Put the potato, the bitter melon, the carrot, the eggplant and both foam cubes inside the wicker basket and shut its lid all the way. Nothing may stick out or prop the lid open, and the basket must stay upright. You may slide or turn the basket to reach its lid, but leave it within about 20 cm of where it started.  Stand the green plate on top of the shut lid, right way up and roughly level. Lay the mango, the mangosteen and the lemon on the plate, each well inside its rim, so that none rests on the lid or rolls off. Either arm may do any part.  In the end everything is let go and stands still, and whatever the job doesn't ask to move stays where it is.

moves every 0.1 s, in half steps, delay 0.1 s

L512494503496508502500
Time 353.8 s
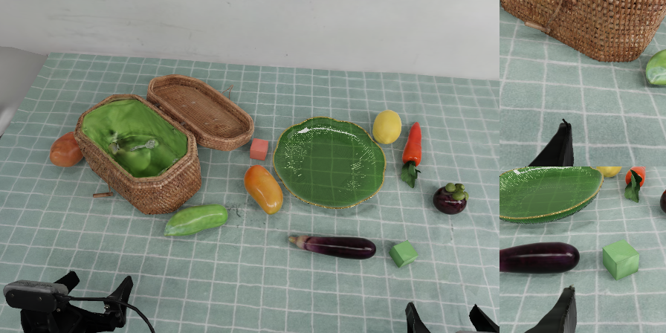C556 R573660287499538592600509497099 L436663300523543587597480485100

L525488505492514503500
L548476513487526507491
L564458519487534507491
L577450524487538507488
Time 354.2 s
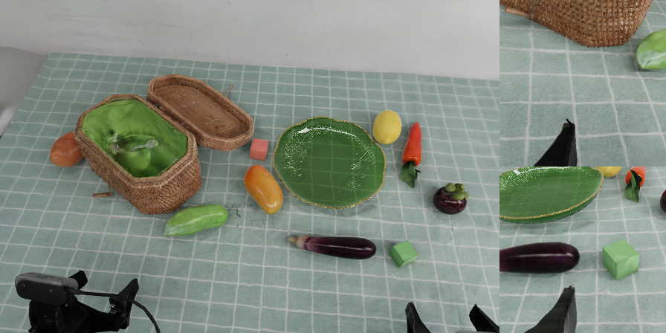C556 R573660287499538592600509497099 L442663300531553579595482475092

L583452525487536507492
L585458525489534507490
L587462525489530507493
L587468523491526507490
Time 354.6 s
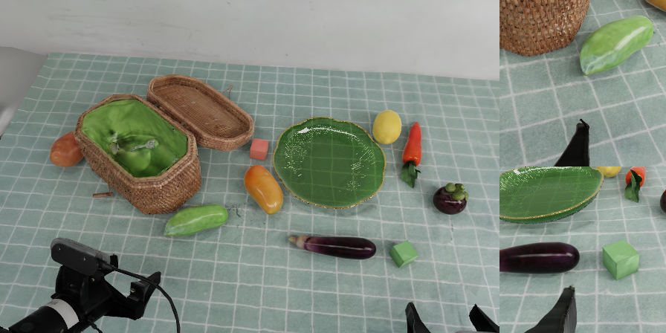C556 R573660287499538592600509497099 L455658303543562566589484457078

L589470523493524507493
L589474523495524507493
L591476522495522507500
L593480520497522506500
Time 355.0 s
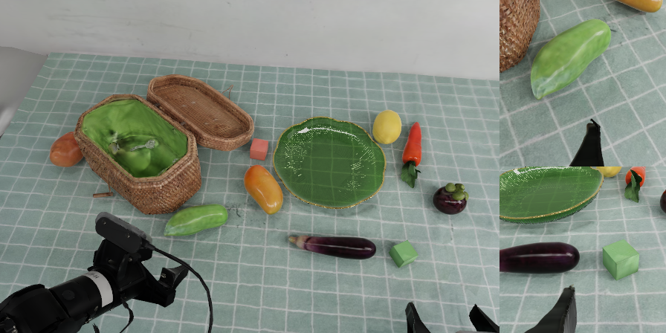C556 R573660287499538592600509497099 L468655306547569555583486447069

L594482518496522504500
L592486518496520504500
L594486518498520504500
L596488514498518504500
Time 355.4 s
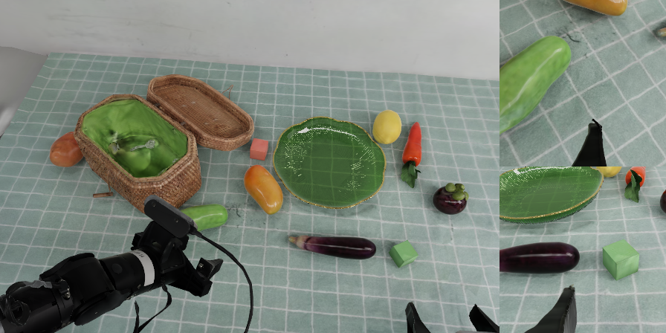C556 R573660287499538592600509497099 L482656308549574547578488438069

L596488514498518504500
L594490512498516504500
L592492512499516506500
L591496508499516508500
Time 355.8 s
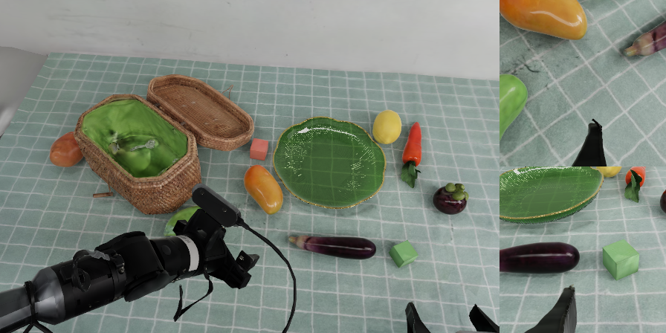C556 R573660287499538592600509497099 L497655310551576541572489431069

L589496508499516508500
L589498508499516508500
L589498507499516508500
L591500504499516508500
